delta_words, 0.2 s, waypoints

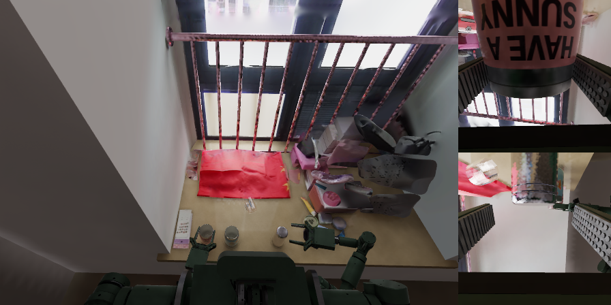R 334 1138 450, -93 26 27, -28 0 -96, 84. L -119 1176 482, 22 9 97, -98 -2 22, 79. Camera 1304, 0 74 67, 100 0 0

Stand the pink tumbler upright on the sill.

R right 0 open 1 L down 2 near 2 tipaway 0 close 41
